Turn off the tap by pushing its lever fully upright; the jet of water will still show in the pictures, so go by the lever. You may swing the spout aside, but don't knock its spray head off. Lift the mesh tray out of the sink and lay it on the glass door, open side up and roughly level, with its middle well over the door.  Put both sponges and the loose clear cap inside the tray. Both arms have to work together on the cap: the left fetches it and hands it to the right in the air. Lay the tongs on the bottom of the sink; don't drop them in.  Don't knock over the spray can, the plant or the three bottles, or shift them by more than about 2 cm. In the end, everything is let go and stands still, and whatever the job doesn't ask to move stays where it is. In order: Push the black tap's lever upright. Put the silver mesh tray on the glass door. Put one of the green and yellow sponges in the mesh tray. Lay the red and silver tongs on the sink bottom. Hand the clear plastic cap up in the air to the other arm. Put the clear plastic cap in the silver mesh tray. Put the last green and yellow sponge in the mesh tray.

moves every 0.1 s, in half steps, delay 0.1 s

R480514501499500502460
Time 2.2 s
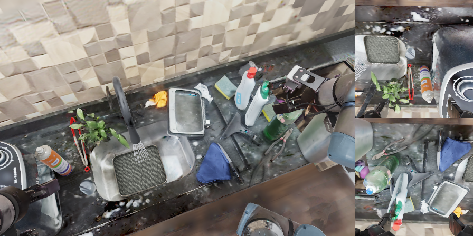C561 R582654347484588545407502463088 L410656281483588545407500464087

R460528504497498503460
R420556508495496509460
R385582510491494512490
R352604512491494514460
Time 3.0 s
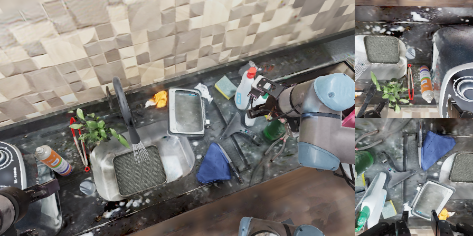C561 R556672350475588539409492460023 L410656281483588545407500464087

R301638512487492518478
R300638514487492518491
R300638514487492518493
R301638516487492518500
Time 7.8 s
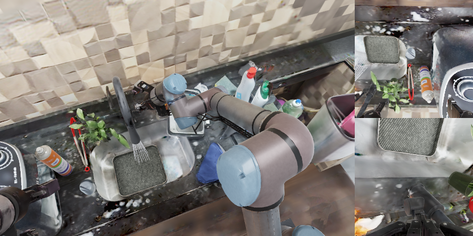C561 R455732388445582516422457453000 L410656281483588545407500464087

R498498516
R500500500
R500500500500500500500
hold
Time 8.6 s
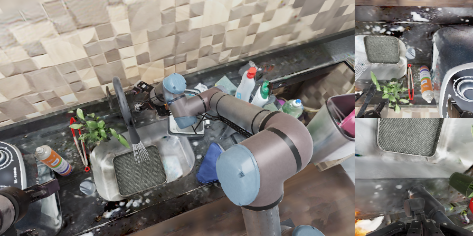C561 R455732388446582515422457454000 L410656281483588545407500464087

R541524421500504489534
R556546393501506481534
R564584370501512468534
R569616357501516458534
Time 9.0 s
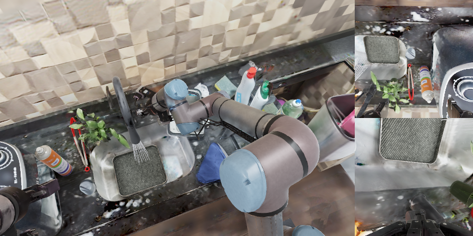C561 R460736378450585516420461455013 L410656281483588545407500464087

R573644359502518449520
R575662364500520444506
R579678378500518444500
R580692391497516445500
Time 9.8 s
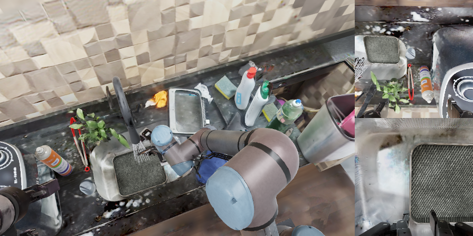C561 R477777351490598518406497467034 L410656281483588545407500464087

R524604481498502489500
R514566490498502493500
R508536495
R503518497
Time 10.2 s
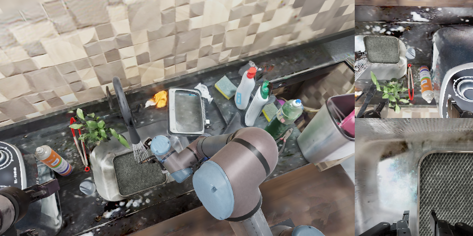C561 R480789349495598517405501468034 L410656281483588545407500464087

R501508498
R500504500
hold
hold
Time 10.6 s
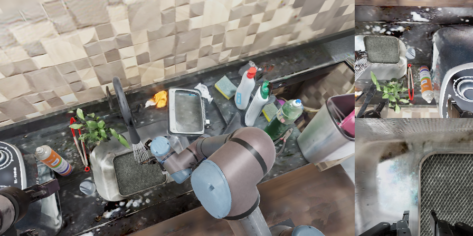C561 R480790349496598517405501468034 L410656281483588545407500464087

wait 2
R501516498
R500532496500502500500
R500548494
R500558494
R501552496
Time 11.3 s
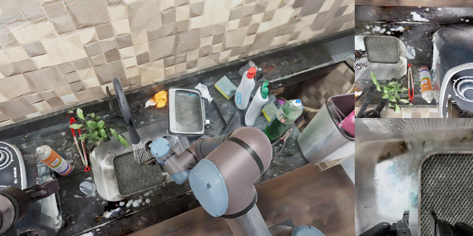C561 R480794349496598517405501469034 L410656281483588545407500464087

R501542498
R500530500
R500520500
R500514500500500500466
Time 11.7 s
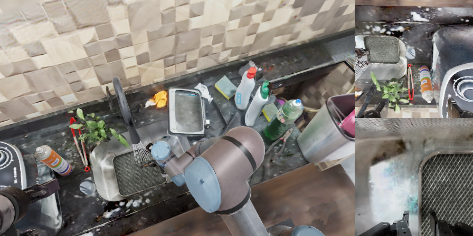C561 R480799348496598517405501469034 L410656281483588545407500464087

R500508500500500500466
R500506500500500500466
hold
R500502500500500500480
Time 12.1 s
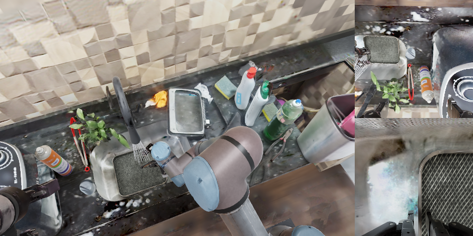C561 R480800348496598517405501469006 L410656281483588545407500464087

R500500500500500500494
R501500498500500500495
R501474498500500500495
R501448498
R503394503501496498495
R507346509501492496495
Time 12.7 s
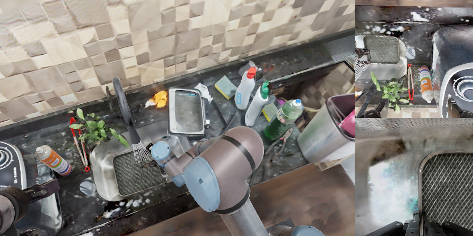C561 R480797348496598517405501469006 L410656281483588545407500464087

R513306518504486491495
R520280527505480487495
R527264536510478480495
R532256544512478475495
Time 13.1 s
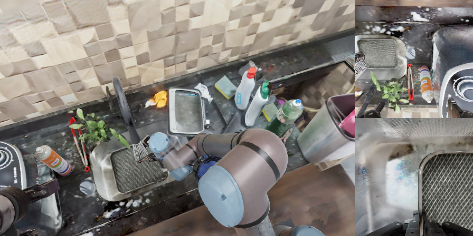C561 R481777350498598518407505464006 L410656281483588545407500464087

R548262553517480468495
R562272556519482460495
R590304562521490463495
R613336569522496465495
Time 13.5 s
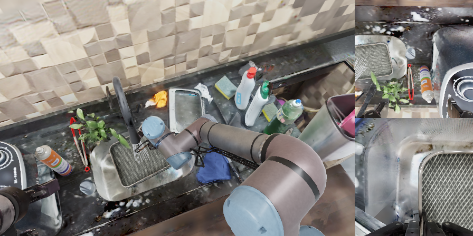C561 R487747357511596526412521457006 L410656281483588545407500464087

R647372581516506480495
R675402597510516495495
R692432609503526516495
R702456622496534533495
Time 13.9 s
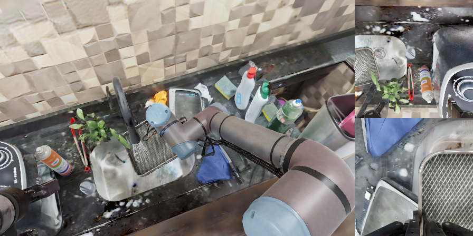C561 R505732367518593531413530461006 L410656281483588545407500464087

R697484635491544546495
R693508646488552555495
R672536645487554557495
R654558642487556557495
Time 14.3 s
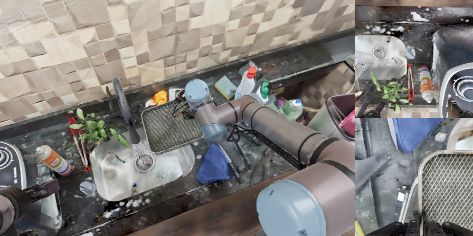C561 R528731384505597525403511478006 L410656281483588545407500464087

R614578610489544545495
R583592581492534533495
R549580551497520520495
R528568528498512512495
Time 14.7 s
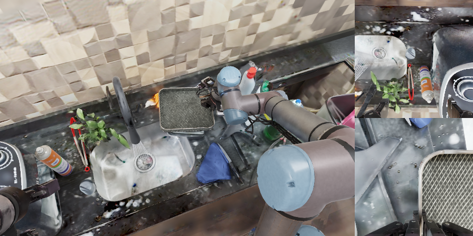C561 R541740397492598521400493495006 L410656281483588545407500464087

R515548512500506506495
R509532505
R504518501499502502525
R502510501500500500525
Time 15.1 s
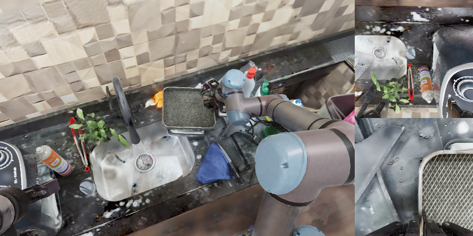C561 R542746398490597521401490497006 L410656281483588545407500464087

R502506501500500500525
R502504501500500500525
R503502499500500500513
hold
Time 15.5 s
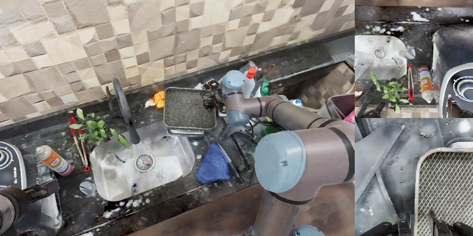C561 R543747398490597521401490497031 L410656281483588545407500464087

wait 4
R500480500 L499520513
R501462498 L499540525501500503500
R502446501498498499500 L499582553502498507466
R502434505497496497500 L497616576503498510466
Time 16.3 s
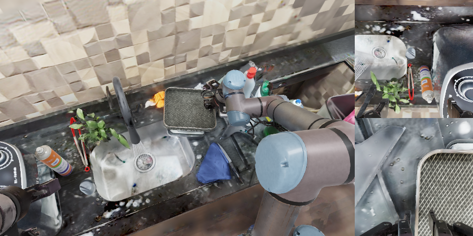C561 R543745398490597520401490497030 L410658282483587546407500464087

R504430523489486489540 L497650597504496512466
R508432541480476484540 L495672609505496515490
R515440572469460475540 L492688617505496515481
R522452598459448467540 L491696619507496515500
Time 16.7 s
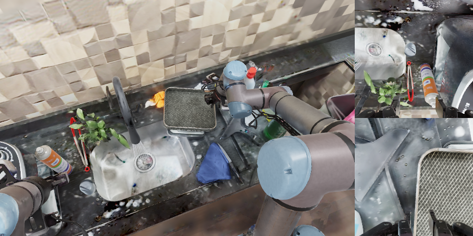C561 R544736401493599515401494491043 L409677295477585547407496463053

R543470623451440464540 L489700620507496515500
R558484640448434463530 L485702618508498514500
R579500641448434467518 L483702618508498514500
R596512637449438472518 L479702616506498513500
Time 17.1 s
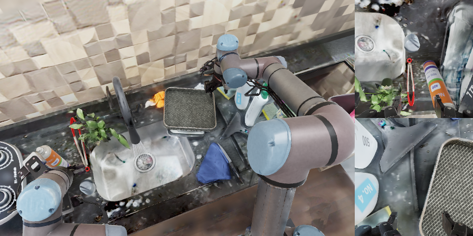C561 R549733416507600495406505467081 L407700310472582549408491461053

R597524616457448479507 L476702615506498513500
R593532593463458486500 L473702616506498513500
R575538567474470490500 L468696612505498510500
R559542546481480495500 L463690610505498508500
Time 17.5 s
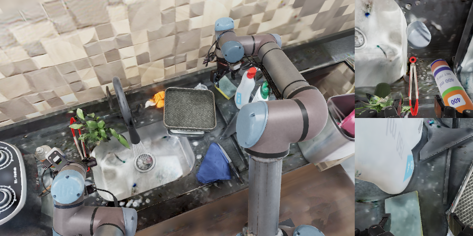C561 R559735429517597481414505449088 L405721323467580551409488460053

R541546528488488498500 L461662592504498506500
R526550516493492497500 L461632579
R514540508496496499500 L471592553
R507530505 L481558533
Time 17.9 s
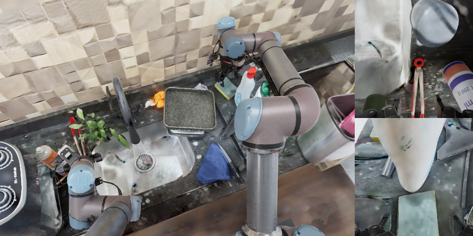C561 R565740433520595477418503443088 L401741335465578552410486459053

R503518503 L488532519
R502512501 L494516511
R502508501 L498506506
R502506501
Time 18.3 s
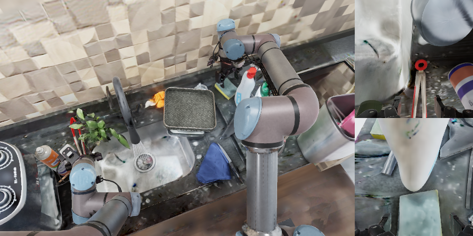C561 R565742434520595477418503442088 L399747338464578552410486459053

R502504501
R500504500
hold
hold
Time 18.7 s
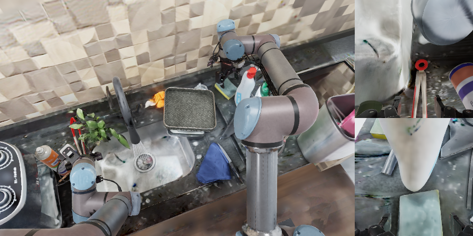C561 R565743434520595476418503442088 L399747338464578552410486459053

hold
hold
hold
hold
hold
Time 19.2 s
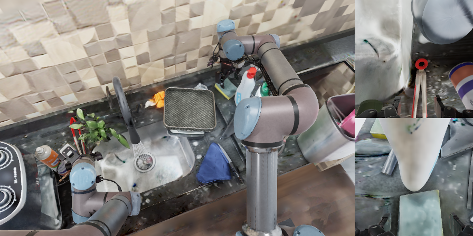C561 R565743434520595476418503442088 L399746338464578552410486459053

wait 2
R498516499 L491516512
R499536497500498500500 L484532524500502500500
R501554498 L478548535
R501568496 L473558543
R503562497 L474552539
R503550497 L479544533
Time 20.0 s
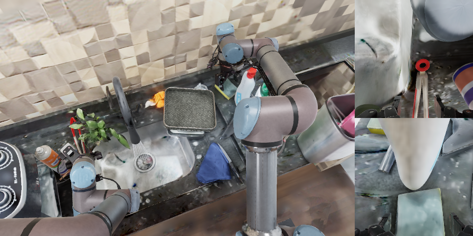C561 R565749433520595477419503442088 L397752342465578552409486460053

R503536499 L484532524
R503526499 L489522517
R503518499500500500460 L494514511500500500460
R503512499500500500460 L495508507500500500460
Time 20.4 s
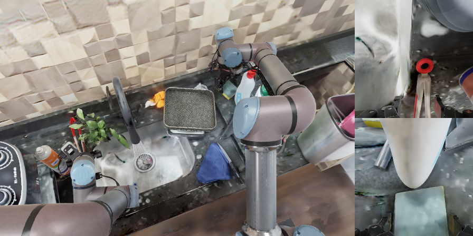C561 R565753433520595477419503442088 L395756344465578552409486460053

R503508499500500500460 L496504505500500500460
R503506499 L497502503
R503504499498500499460 L499502504500500500461
R503502499498500499460 L499502502500500500476
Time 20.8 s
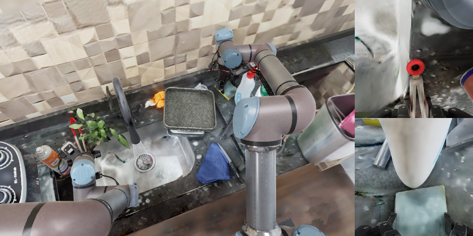C561 R565754433520595477419503442070 L394756345465578552409486460024

R502502501498500499460 L499502502500500500476
R502502501498500499460 L500502500500500500476
hold
hold
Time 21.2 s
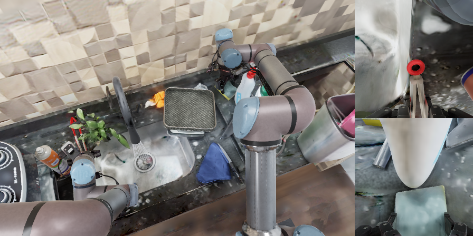C561 R565754433521595476419503442070 L394756345465578552409486460024

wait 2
R493484497 L501484498
R482470495 L501468496
R466444489501502503490 L513464488498494499490
R448418485505506504490 L525462480501490498490
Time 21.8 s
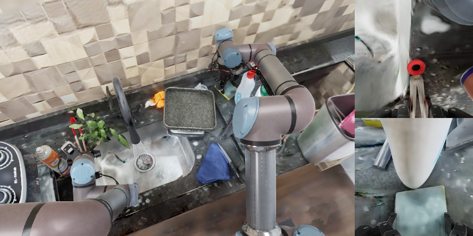C561 R565753432521595475419503442070 L394755345465578552409486460024

R438406477506510507490 L558478466501476496490
R434404471506514507490 L587494458505464493490
R430414458505520508490 L623510446509450493490
R426426446503526508490 L649520439514440492490
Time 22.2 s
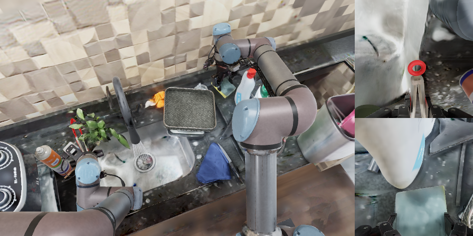C561 R558743430518596477416502445070 L402753341461578549414488450024

R413442420501538509490 L667530433517436496490
R400452398500548511490 L675534428518436498490
R387468376498558512490 L679536433518438503490
R378478359496566511490 L679538440518440505490
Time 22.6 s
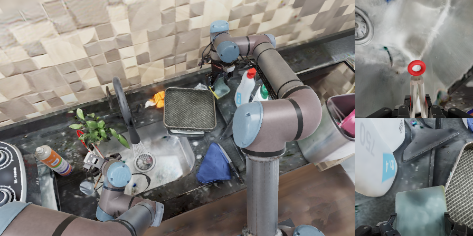C561 R547737420510596475408499460070 L422757334451577541430493429024

R379494358496566511490 L676540458513440505490
R381508358495566509490 L675540474509440505490
R402524381495554507490 L666552501502434501490
R421538404497544507490 L658564517495428496490
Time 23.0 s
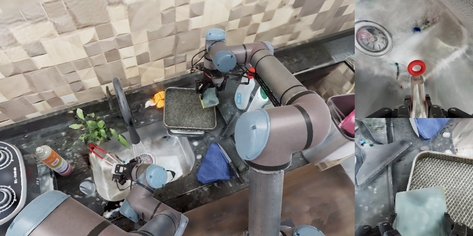C561 R533737403498596471401494486070 L443762329441575530450496413024

R448550435498530506490 L647598536490420488490
R466560459499518504490 L638626548484414481490
R481554478499510502490 L618654551483420477490
R489544489 L601674549483426477490
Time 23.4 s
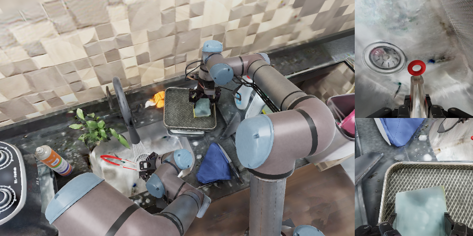C561 R528742396493595471400492497070 L459773333439578510476494403024

R493534495 L569668537487446482490
R494522498 L546656524490462486490
R496514499500500500518 L525620514495478492490
R496508499500500500518 L512590507498488495490
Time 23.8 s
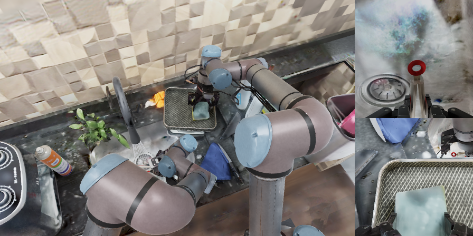C561 R527747395493595471400492499070 L469795339446583490502489401024

R496504499500500500518 L506558502
R498502499500500500518 L502536501
R498500499500500500516 L502520501500500500518
L500510500500500500518
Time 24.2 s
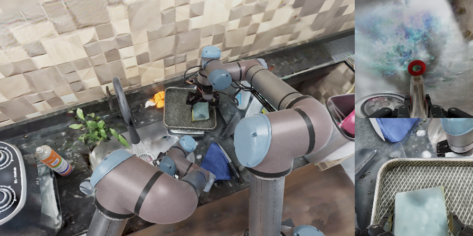C561 R527748395493595471400492499087 L470801339447584488504489401024

L500504500500500500518
L500502500500500500518
L500500500500500500512
hold
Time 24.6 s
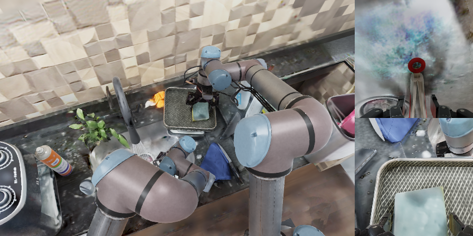C561 R527748395493595471400492499088 L470802339447584488504489401042

hold
R500474504 L506482500
R501448509 L512464502
R511398515 L511434500500502500534
R522352521 L510406497502504501534
R546318524 L486380480504508501534
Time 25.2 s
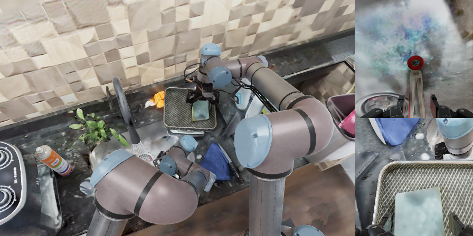C561 R527741396493595470400492499088 L471797339447584488504489401042

R568296524501498498500 L463362462503512503534
R597290522499496497500 L438352444505516504519
R621290520499494497500 L419348433505520504500
R644302521497494497500 L403348423507522503500
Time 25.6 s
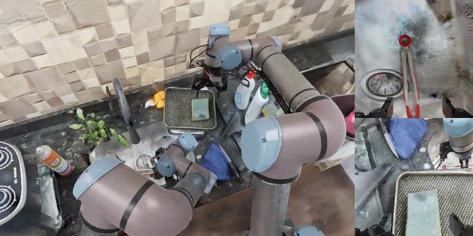C561 R535717399494595470400493498088 L466781335445583492499490401075

R662312519496492499500 L391352416507524503500
R683336525496490500500 L383356413509526504500
R699356529495488502500 L380358410509526504500
R714392534494486504500 L377362408509526505500
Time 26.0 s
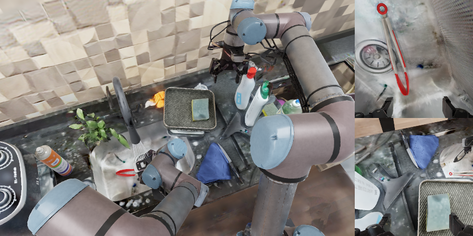C561 R555696402495595468400493495088 L453763325444583501489493401075

R727420539492486505500 L375366407509526505500
R734468538490484509500 L370370408509526505500
R737502535489482511500 L366374408509526505500
R730546519491478512500 L366388413509526504500
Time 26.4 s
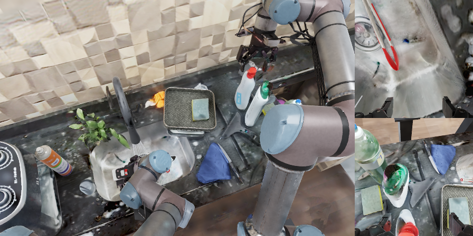C561 R582687407495593465401490489088 L438747314443582510478496402075

R723582505491476512500 L366400419509524504500
R698620479493474508500 L377432434507520503500
R675652457493472506500 L389460449506516502500
R636678434496474505500 L409494470503512503500
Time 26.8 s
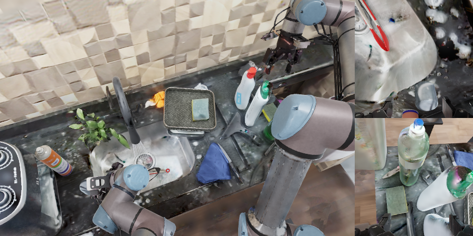C561 R607698407494592461403485479088 L423736306444581518469499405075

R603694419497474501500 L427518485501508503500
R564702417500478500500 L449522493
R534708421501482498500 L468520499
R513684437501488498500 L482512497
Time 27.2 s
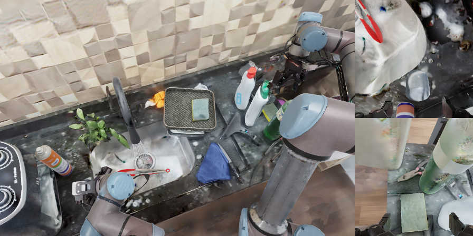C561 R618722398498591460406484470088 L415738304443580520466500406075

R501658451501492498500 L490506498
R499608468 L494504498
R499568480 L496502499
R500538489
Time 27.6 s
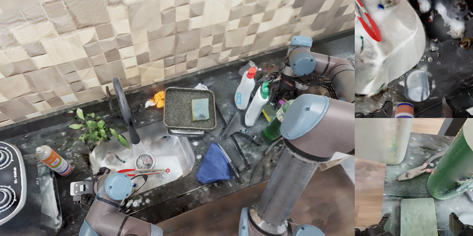C561 R619739393500592460407485467088 L414738304443580521466500406075

R500520496
R501508498
hold
R502496501
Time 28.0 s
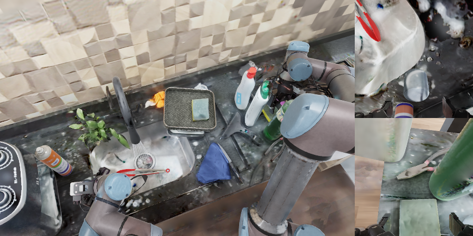C561 R619742392500592460407485466088 L414738304443580520466500406075

R501494503
R501492503
R501494503
R501494503
hold
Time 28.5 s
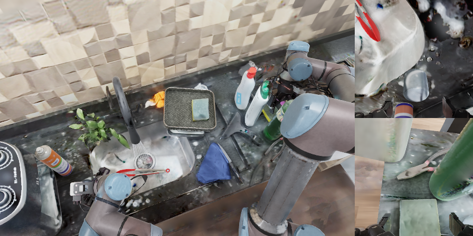C561 R619742392500592460407485466088 L414739304443580520466499406075

hold
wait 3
R497520497 L487518506
R493538495500496500500 L472538511
R492558493 L456560515
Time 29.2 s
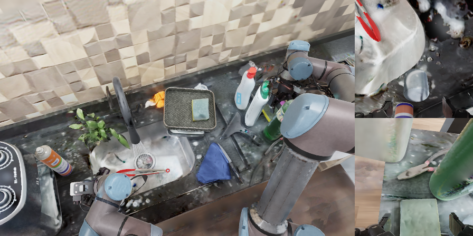C561 R619742392500592460407485466088 L413739304443580521466500406075

R489572489 L444578517
R491564490 L449570515
R493554491 L457560512
R494538493 L470542506
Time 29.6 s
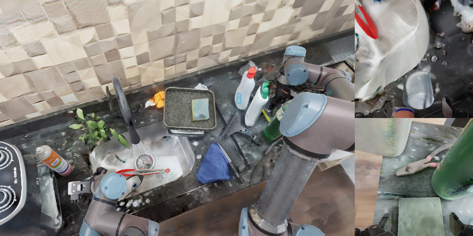C561 R618749391500592460407485465088 L407747307443580521466500406075

R496528494 L480530503
R497518497500500500460 L487518499500500500460
R497514497500500500460 L492512499500500500460
R497510497500500500460 L494508498500500500460
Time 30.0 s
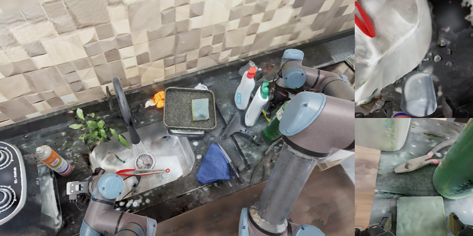C561 R618752391500592460408485465088 L405750307443580521466500406075

R500500500 L500500500
L500500500
R500498500500500500511 L500500500500500500508
R500496500500500500511 L500500500500500500508
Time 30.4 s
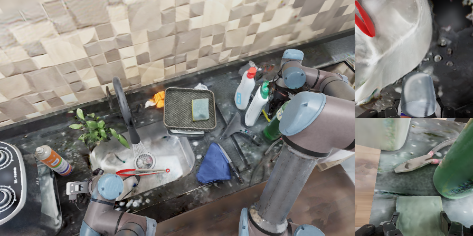C561 R618752391501592460408485465063 L405750307443580521466500406052

R500496500500500500511 L500500500500500500508
R500496500500500500511 L500500500500500500508
R499496502500500500507 L500500500500500500505
hold
